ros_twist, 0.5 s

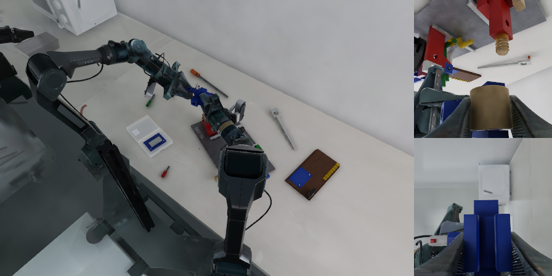R 324 81 225, 31 95 -1, 0 -1 -100, 34. L 312 149 230, 39 -60 -70, 82 57 -3, 32. Camera -153 -356 907, 44 39 -81, 67 -75 0

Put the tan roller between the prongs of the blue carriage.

right_twist: {linear: {x: -0.001, y: 0.000, z: -0.002}, angular: {x: -0.01, y: 0.01, z: 0.00}}
right_gripper: {position: 0.000}
left_twist: {linear: {x: 0.007, y: -0.001, z: -0.004}, angular: {x: -0.02, y: 0.00, z: 0.00}}
left_gripper: {position: 0.000}
